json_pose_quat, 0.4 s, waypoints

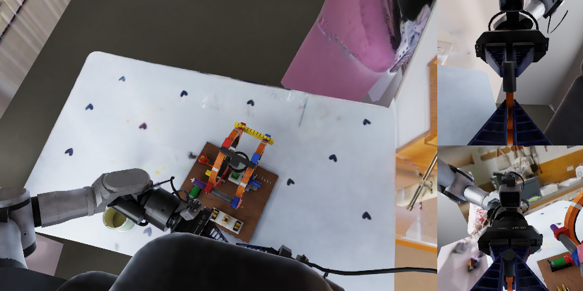R 168 -51 238, 30 95 5, 91 -27 -30, 13. L 160 -35 199, -29 -96 3, -91 28 30, 8. Camera 140 -12 915, 36 8 -93, 23 -97 0
{"right": {"position": [0.168, -0.051, 0.238], "rotation": [0.512, -0.613, -0.318, -0.512], "gripper": 0.013}, "left": {"position": [0.160, -0.035, 0.199], "rotation": [0.633, 0.497, -0.490, 0.335], "gripper": 0.008}}

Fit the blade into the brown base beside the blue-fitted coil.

{"right": {"position": [0.168, -0.052, 0.238], "gripper": 0.000}, "left": {"position": [0.159, -0.035, 0.199], "gripper": 0.021}}
